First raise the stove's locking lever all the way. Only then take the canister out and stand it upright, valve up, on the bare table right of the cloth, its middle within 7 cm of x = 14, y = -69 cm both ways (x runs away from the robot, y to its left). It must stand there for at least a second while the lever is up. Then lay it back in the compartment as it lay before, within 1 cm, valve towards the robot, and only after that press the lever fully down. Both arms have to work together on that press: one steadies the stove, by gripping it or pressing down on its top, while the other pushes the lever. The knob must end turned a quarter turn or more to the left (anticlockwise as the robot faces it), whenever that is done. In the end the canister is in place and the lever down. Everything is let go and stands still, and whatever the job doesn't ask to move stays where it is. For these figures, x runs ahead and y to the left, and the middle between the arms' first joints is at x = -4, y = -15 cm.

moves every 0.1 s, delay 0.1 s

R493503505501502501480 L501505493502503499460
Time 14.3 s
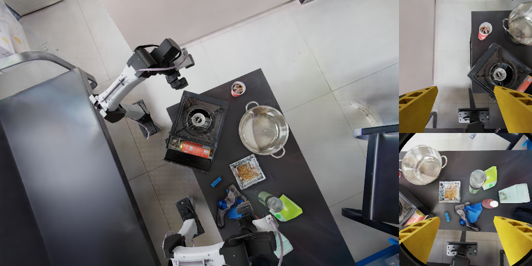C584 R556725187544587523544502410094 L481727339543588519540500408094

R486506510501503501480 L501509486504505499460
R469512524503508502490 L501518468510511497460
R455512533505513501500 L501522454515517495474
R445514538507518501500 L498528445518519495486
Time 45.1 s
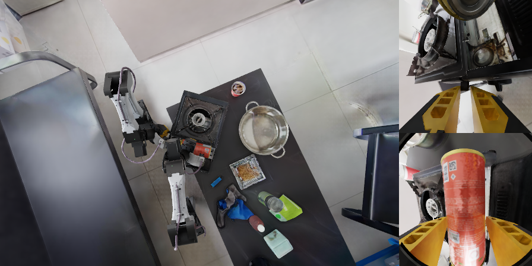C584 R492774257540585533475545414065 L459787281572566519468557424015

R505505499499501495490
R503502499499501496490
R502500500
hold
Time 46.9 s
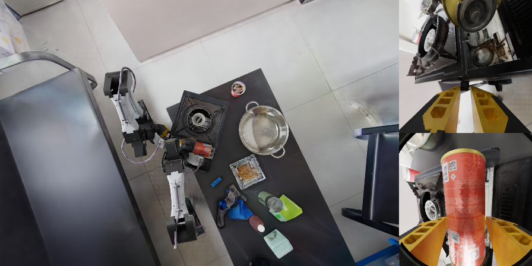C584 R493779258546581536478550416065 L459787281572566519468557424015

R498524497504499499490
R498522499505499500490
R499514500503499499490
R500500500500500500490
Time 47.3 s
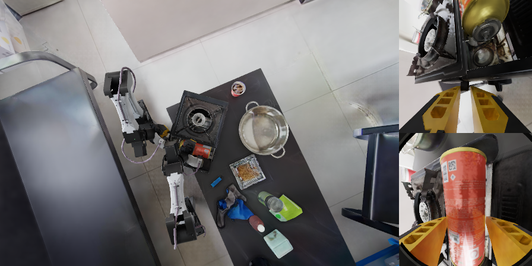C584 R493785257548579539478553418065 L459787281572566519468557424015

R500500500
hold
R500498503
R500498503
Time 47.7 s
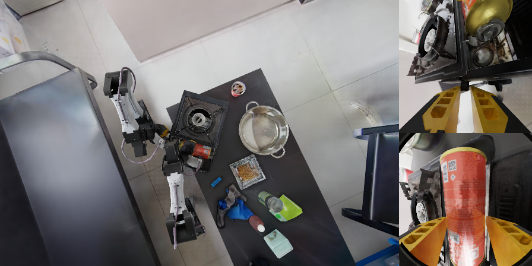C584 R493786257548579538478553418065 L459787281572566519468557424015

R499499503
R499501503502500501490
R499504502503500502490
R499507502504500503490
R499513498503500503490
R500513498503500504490
R500511498502500503490
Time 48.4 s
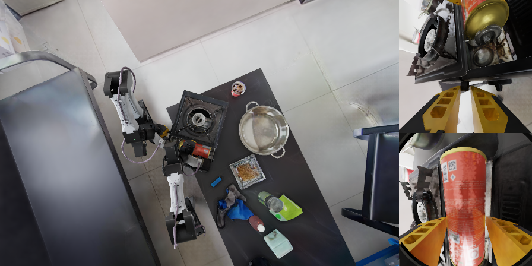C584 R492788258547578542478557421065 L459787281572566519468557424015

R500511498501499503490
R500512499501499503490
R500511499500499503490
R499511499500498503490
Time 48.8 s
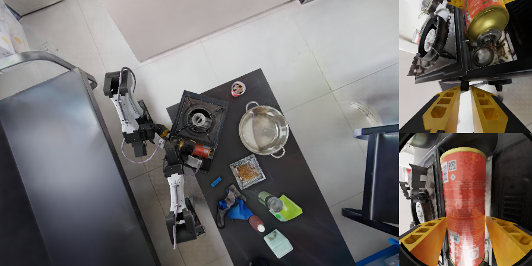C584 R492789258546577544477558422065 L459787281572566519468557424015

R499511499500498503490
R499511499500498503490
R499510499499498503490
R499509499498498503490
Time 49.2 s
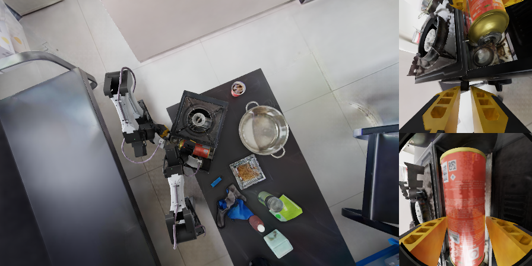C584 R492790258546576545477559423065 L459787281572566519468557424015

R500509499498498503490
R500508499498498503490
R500508499498498502490
R500508499499498502490
R500508499499498503490
R500508499498498503490
R500507499498498502490
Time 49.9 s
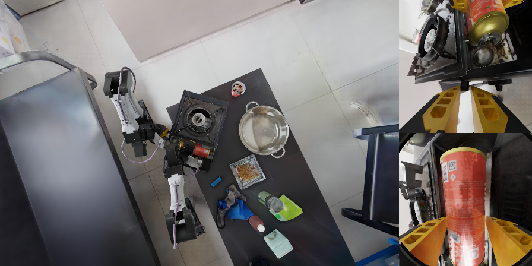C584 R492791258546576545477560423065 L459787281572566519468557424015

R500507499498498502490
R500505500
R501504500
R501504500
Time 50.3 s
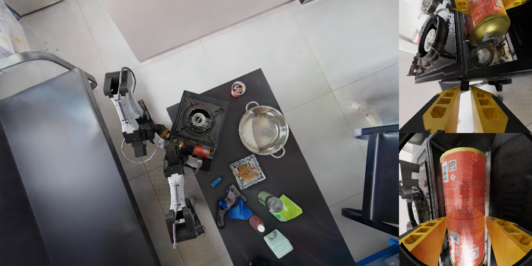C584 R492792258545577545477559422065 L459787281572566519468557424015

R501503500
R501503500
R501503500
R501503500
R501503500
R501503499
R501503499
R500503499
R500502499
R500502499
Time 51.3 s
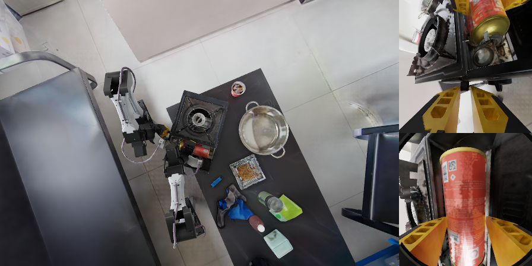C584 R492792258545577545477558422065 L459787281572566519468557424015

R500502499500499501514
R500502499500499501508
R500502499499499501506
hold
